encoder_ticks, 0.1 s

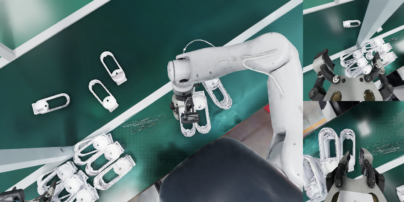R joints 5 -57 -43 -85 -101 -47 -43, 263 -141 84, -53 28 -80, 47 88 0, 27. L joints 103 -69 -136 -112 33 -49 -66, 347 442 243, 74 -33 -59, -38 -92 3, 121. Camera 239 29 1196, 13 -9 -99, -56 -83 0
2106,1399,1563,1075,898,1513,1563,27,3218,1258,504,772,2418,1490,1293,121

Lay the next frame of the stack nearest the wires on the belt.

2101,1404,1566,1061,913,1511,1590,28,3218,1258,504,772,2418,1490,1293,121
